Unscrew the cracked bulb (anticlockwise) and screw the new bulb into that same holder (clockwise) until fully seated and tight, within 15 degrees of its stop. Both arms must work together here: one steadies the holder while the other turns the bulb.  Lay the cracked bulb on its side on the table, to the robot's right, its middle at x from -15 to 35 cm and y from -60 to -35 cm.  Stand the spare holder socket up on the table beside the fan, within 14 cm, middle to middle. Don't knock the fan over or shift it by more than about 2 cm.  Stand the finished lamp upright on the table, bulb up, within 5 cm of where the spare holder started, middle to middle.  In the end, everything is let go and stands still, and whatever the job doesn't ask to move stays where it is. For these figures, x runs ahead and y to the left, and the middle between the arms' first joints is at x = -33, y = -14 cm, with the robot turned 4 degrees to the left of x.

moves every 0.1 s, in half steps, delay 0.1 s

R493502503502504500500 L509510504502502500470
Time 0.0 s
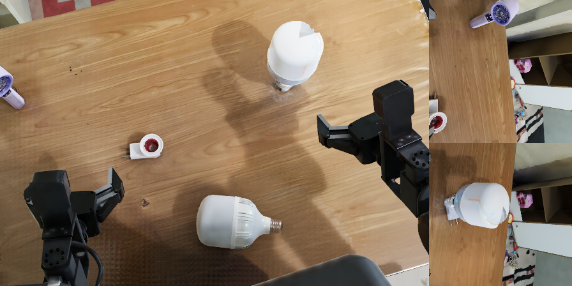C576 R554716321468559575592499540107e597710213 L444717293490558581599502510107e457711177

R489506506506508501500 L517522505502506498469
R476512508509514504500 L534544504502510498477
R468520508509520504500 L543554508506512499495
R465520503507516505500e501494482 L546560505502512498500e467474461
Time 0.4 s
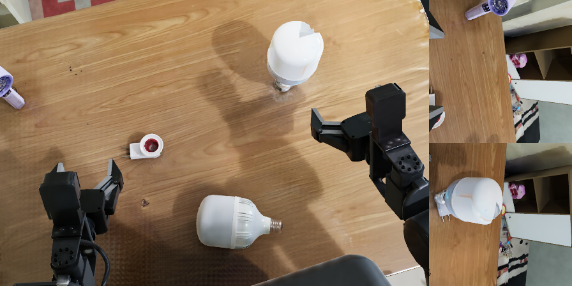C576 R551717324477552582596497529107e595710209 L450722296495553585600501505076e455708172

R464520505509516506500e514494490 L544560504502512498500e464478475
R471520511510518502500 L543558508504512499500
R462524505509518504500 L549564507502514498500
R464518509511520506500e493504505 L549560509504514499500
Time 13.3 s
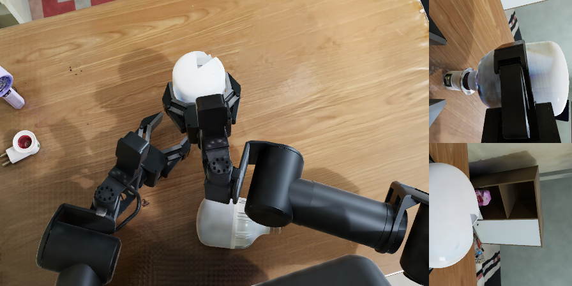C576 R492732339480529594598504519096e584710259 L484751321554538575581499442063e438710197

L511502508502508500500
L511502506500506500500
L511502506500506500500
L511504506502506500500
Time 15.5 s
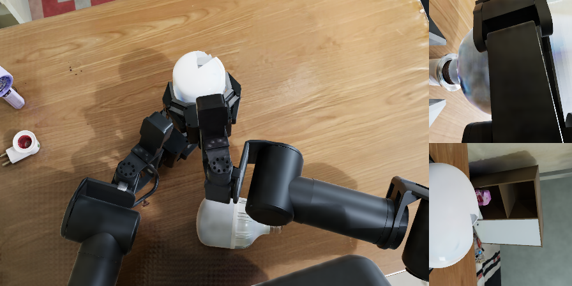C576 R492732339480529594598504519096e584709261 L494757331559538571577500436063e445712209

L505504507500500500460
L502500502500502500460
L498500502500500500460
L498500500500500500468
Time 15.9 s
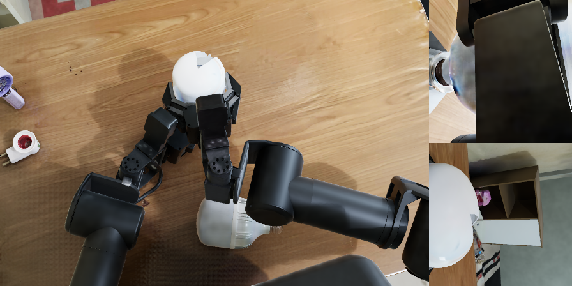C576 R492732339481529594598504519096e585709261 L495758332559538571577500436033e446712211

L498500500500500500468
L498500500500500500468
R498500500500494500490
R498500500500488502490
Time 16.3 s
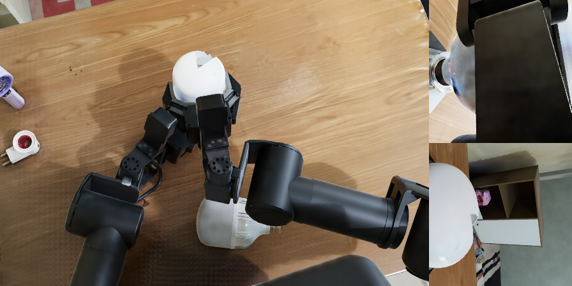C576 R492732339479529593598505521096e586709261 L495758332559538571577500436033e446712211

R496500499501478504490
R494500497501468504490
R494500497501464504490
R494498497501464504490
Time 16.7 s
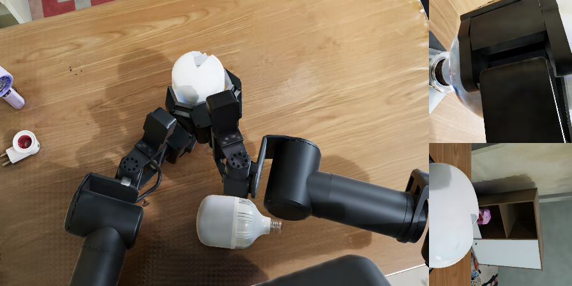C576 R490732339458527587591508541096e594706264 L495758332559538571577500436033e445712211

R497498495501464504490
R497498495501464504490 Le489496504
R495498495501464504490 Le487496504
R495498495501464504490
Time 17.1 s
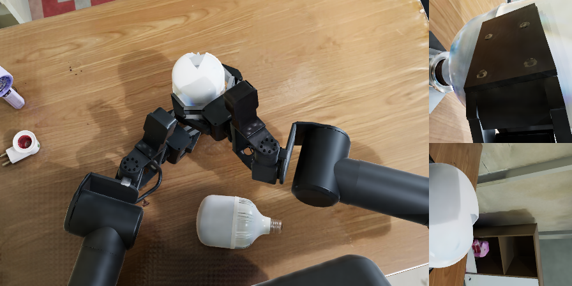C576 R489731337435525572576511564096e603701267 L495758331560538571577500436033e445712212

R496498497501464504490
R495498495501464504490
R497498495501464504490
R497498495501462506490
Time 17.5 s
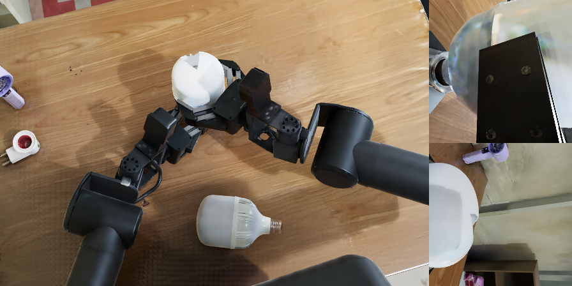C576 R487731336417522551555513583096e608697271 L495758331560538571577500436033e444712212

R497498495501462506490e500492510
R497500495501464504490e494496511
R497498495501466504490
R497496495501464504490
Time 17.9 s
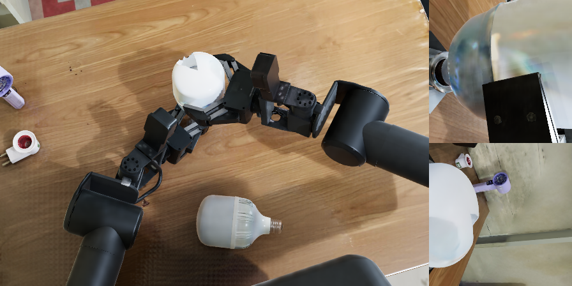C576 R487731334405518526528513595096e607695274 L495758331560538571577500436033e444712212

R497496495499464506490
R497496495499464506490
R497498493501464504490
R497498493501466504490
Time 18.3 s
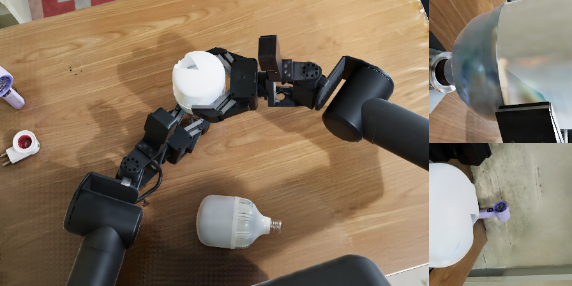C576 R487730332401514499501514599096e601693279 L495758331560538571577500436033e444712212

R499496494501466504490
R499494494501464504490
R498484498500472502490
R498478502500484502490
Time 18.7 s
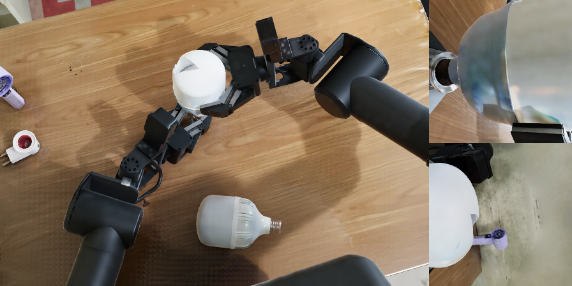C576 R487728331404511475476513596096e593692284 L495758331560538571577500436033e444712212

R500476502500490502490
R500482502500492502490
R500488502 L505502497
R498490502 L505502497
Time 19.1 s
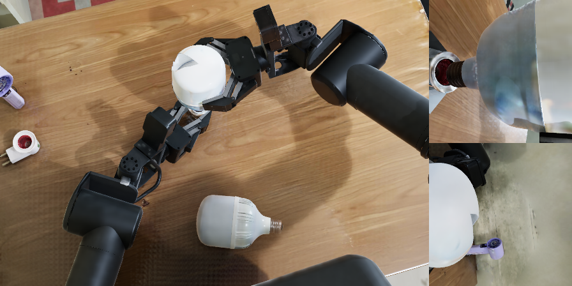C576 R487724331405510469471513595096e591690287 L495757332559538571577500436033e444712212

R498488500 L502502498e491496502
R500484502 Le491496502
R501484504
R499484504
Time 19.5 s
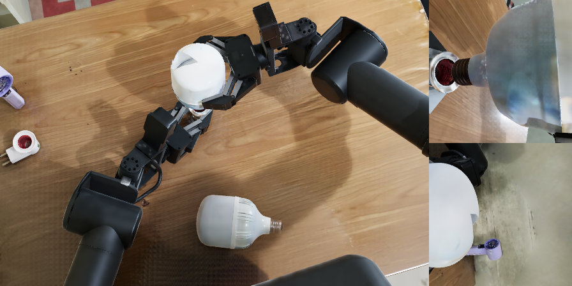C576 R487722331405510469470513595096e592689287 L495758332559538571577500436033e443711212

R500488502
R500494502
hold
hold
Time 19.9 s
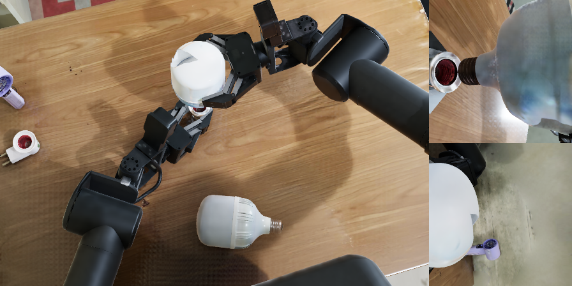C576 R487721332405510469470513595096e594688287 L495758332559538571577500436033e443711212

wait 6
R510500500499500496490
R521500498498502491490
R545502498496506481490
R562506496491508472490
R572504496492508470490
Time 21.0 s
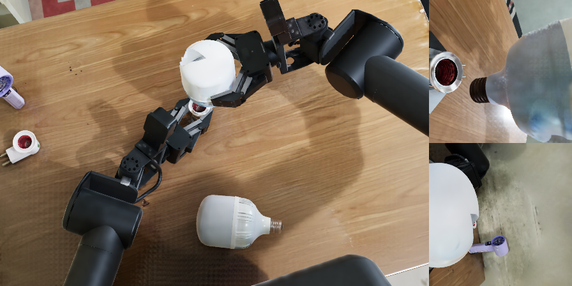C576 R495722332406521473477521595096e602685287 L495758332559538571577500436033e443711212

R571502493492508470490
R546502495496504481490
R548502495496504481490
R562506494491508472490
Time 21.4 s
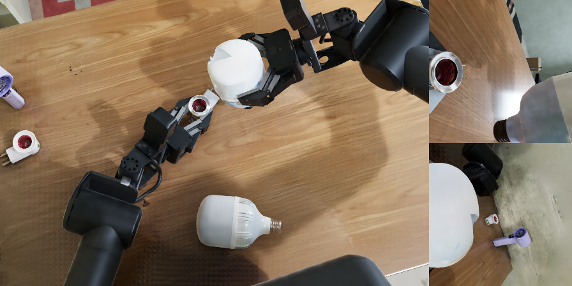C576 R507723331410536475486530594096e614677286 L495758332559538571577500436033e443711212

R549502499496506479490
R545504497496506481490e527482489
R562516494491508472490e531480488
R549510499496506481490
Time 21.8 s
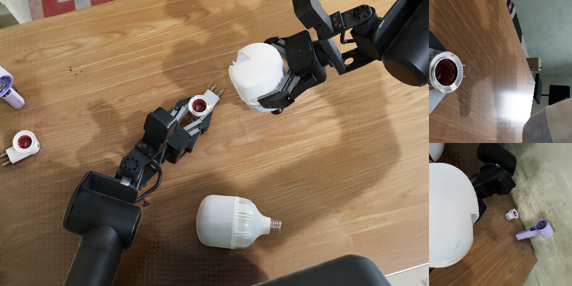C576 R519725331417551478498537593096e621672284 L495758332559538571577500436033e443711212

R545512500496506481490
R560522497493508474490
R551516500496506479490
R549518497494506478490
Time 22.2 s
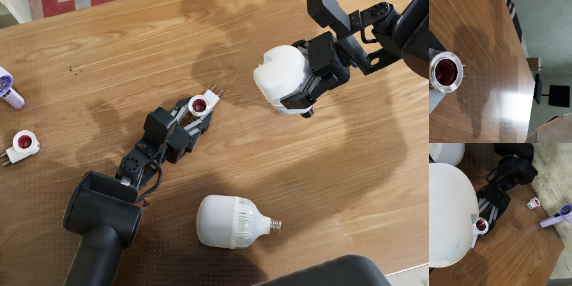C576 R529728331424562480508540591096e625668283 L495758332559538571577500436033e443711212

R560524495493508474490
R549518499496508479490
R549518497494506478490
R562524496491508474490
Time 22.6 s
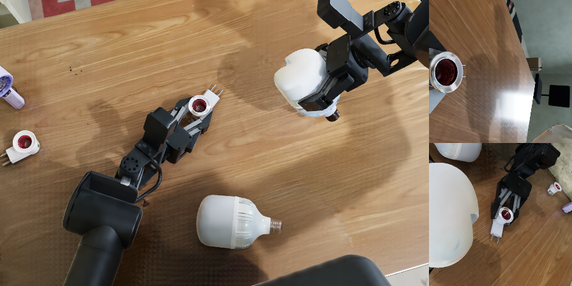C576 R540732330435573480520542588096e627664283 L495758332559538571577500436033e443711212

R551520498494506478490
R551520500494506478490
R564526498493508474490
R551520500496508479490
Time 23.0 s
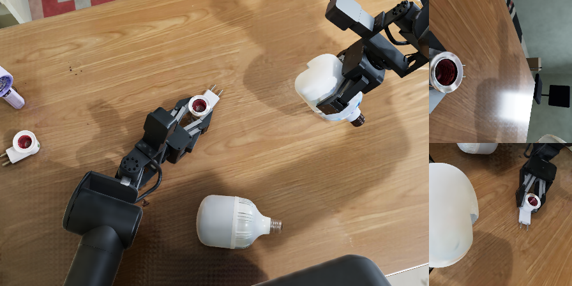C576 R552737330447582479532543585096e628662283 L495758332559538571577500436033e443711212

R551520498494508478490
R564524496491508474490
R551520500494506478490
R547518499494506478490e493506503
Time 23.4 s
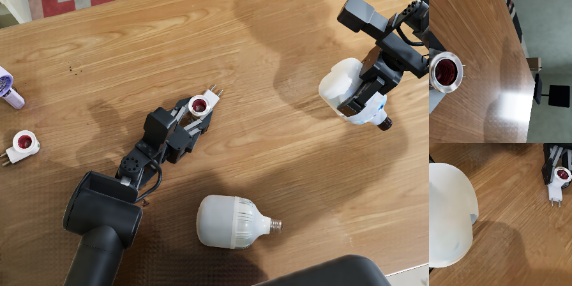C576 R563741329460589477543540581096e628661284 L495758332559538571577500436033e443711212

R562524498493508474490
R547520497494508480490
R550520495492508478490
R560524497491508474490
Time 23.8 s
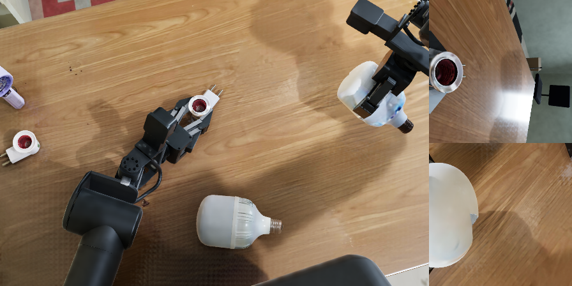C576 R574745329474593475554536576096e626662285 L495758332559538571577500436033e443711212

R549520497494506480490
R542518496495504483490
R541520498495506483490
R535520497495506485490
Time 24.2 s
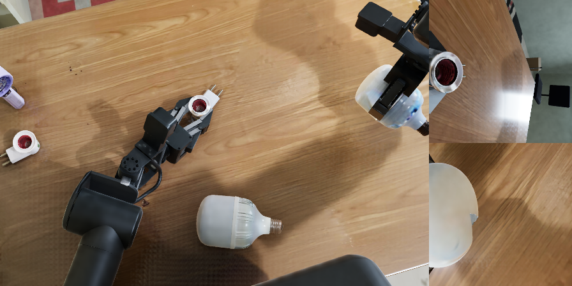C576 R584749329485595471562531572096e624662287 L495758332559538571577500436033e443711212

R527514497496504489490e491488513
R517516497497502493490e492486511
R518516503499500494490
R512516500
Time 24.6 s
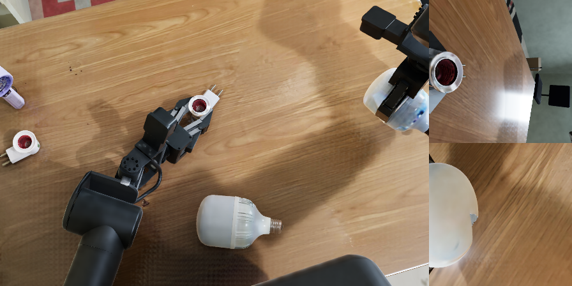C576 R588752328490595470566529570096e623661289 L495758332559538571577500436033e443711212

R508514500499500496490
R508514500
R507510497
R505512497
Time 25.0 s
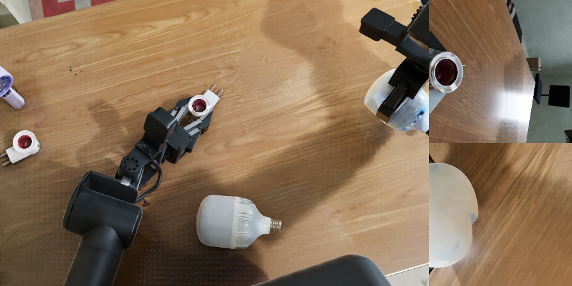C576 R588754328491595469566529569096e621661289 L495758332559538571577500436033e443711212

R502514498e495492505
R502512498e497490507
R508504502501500496514
R504502501500500498511
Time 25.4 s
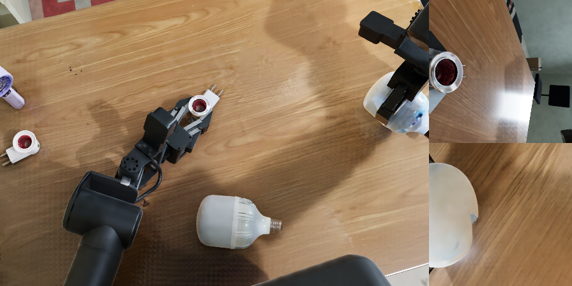C576 R588755328492595469566528569097e621660290 L495758332559538571577500436033e443711212

R502502498500500500509
R504502499
R504502499
R502502498
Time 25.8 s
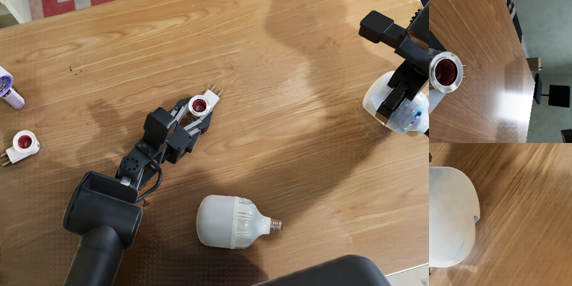C576 R588755328492595469566528569106e621660290 L495758332559538571577500436033e443711212

R502502498
R502502498
R503502496
R503502496
R504502499
R504502499
R504502499
R504502499
R504502499
R504502499
R504502499
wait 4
R501486504
R502472509
R501442518
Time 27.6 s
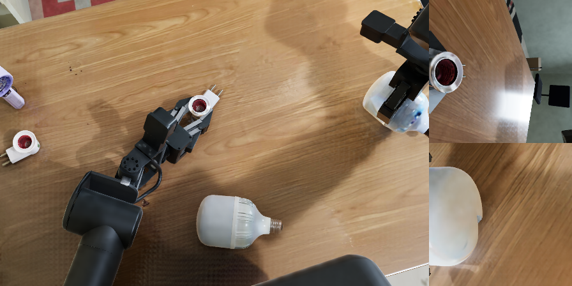C576 R589753329492595469566528569106e622658290 L495758332559538571577500436033e443711212

R502420523
R477426512507496507500
R457442492511494514500
R444466473511494516500
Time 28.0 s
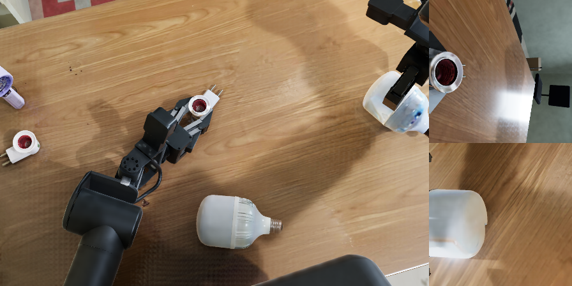C576 R585739330488595472563529572106e625653289 L495758332559538571577500436033e443711212

R441484466511494516500e527494477
R438494460511492518500e525492478
R469494482508496510500
R466494477506496509500
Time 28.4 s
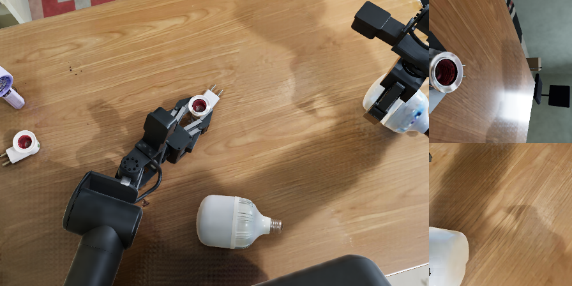C576 R574737323478595478557531576106e630653285 L495758332559538571577500436033e443711212

R447494469509494516500
R438494460511492518500
R464496475506496509500
R464494475506496511500
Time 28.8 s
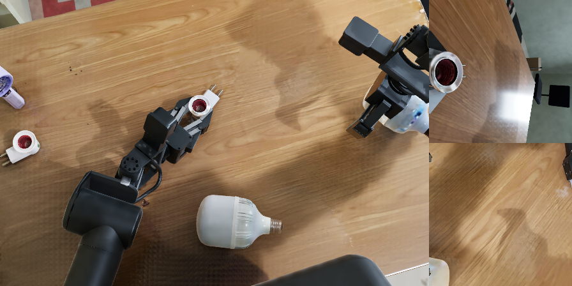C576 R564736317470594483551531580106e633653281 L495758332559538571577500436033e443711212

R447492467511494516500
R441494458511492516500
R464496473506496509500
R464498473503494507500
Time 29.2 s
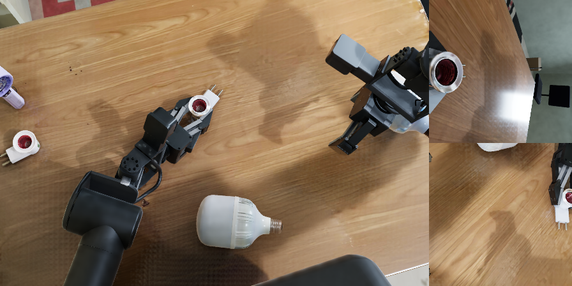C576 R555735311461591488545531584106e635654279 L495758332559538571577500436033e443711212

R447496467505490507500
R435494457505488507500
R460496474503492505500
R462498476500490498500
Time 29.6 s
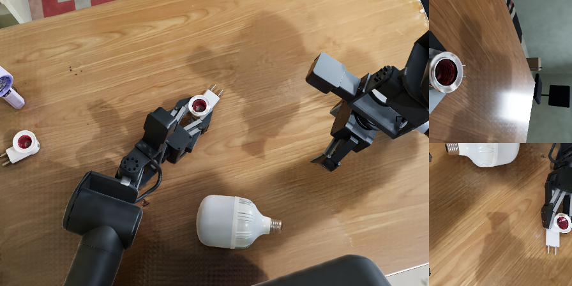C576 R545735305458590488539530587106e632656281 L495758332559538571577500436033e443711212

R449500468498486489500
R437498459498482489500
R459500478499488494500
R461500478498488491500
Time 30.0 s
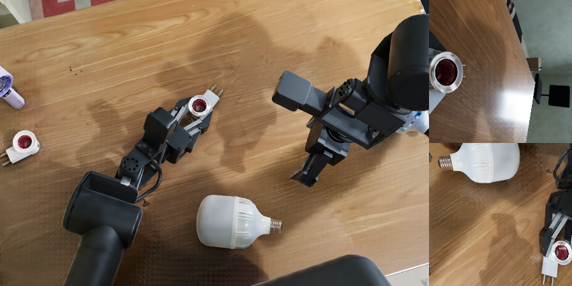C576 R535735298465592483532529590106e622660289 L495758332559538571577500436033e443711212

R451502470497484485500
R437500459495480485500
R463500479498488491500
R465502481500488492500
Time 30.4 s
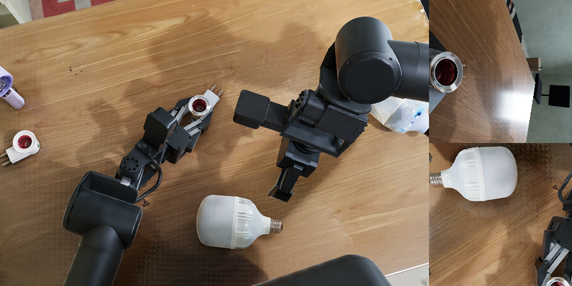C576 R526735291476594477525529592106e608662297 L495758332559538571577500436033e443711212

R453504471497486485500e417478541
R440502460495482485500e398470544
R467502483502488490500
R470502484500490492500
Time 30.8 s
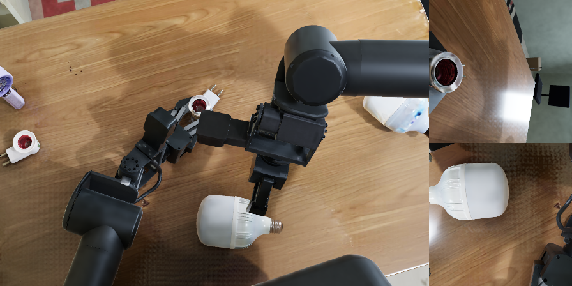C576 R517736285486595473519529594106e593659303 L495758332559538571577500436033e443711212

R467504479498490489500
R468504477500488492500e432474515
R477504483500490492500e447470512
R481502492502492492500
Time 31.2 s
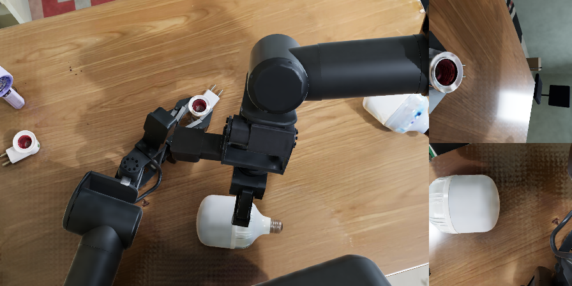C576 R511737281494595470514530594106e582656305 L495758332559538571577500436033e443711212

R483500493499496496500
R487500491499496496500
R489502492e473478503
R489502492500496498500e475474503
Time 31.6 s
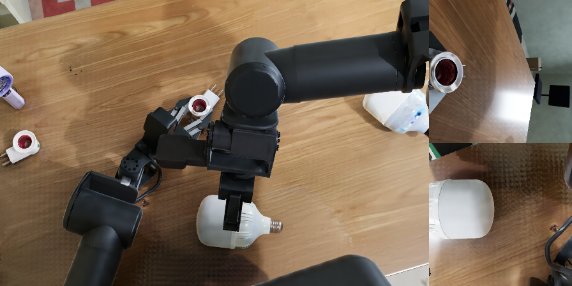C576 R508737278498595469513531594106e575654306 L495758332559538571577500436033e443711212

R493500497503494496500
R491500494
R493500497498498498500
hold
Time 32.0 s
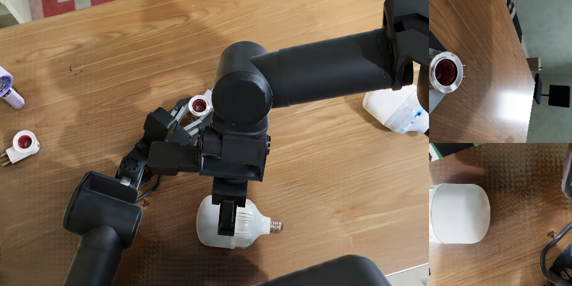C576 R506737277500595469511531595106e571651306 L495758332559538571577500436033e443711212

Re494490501
Re496490501
hold
hold
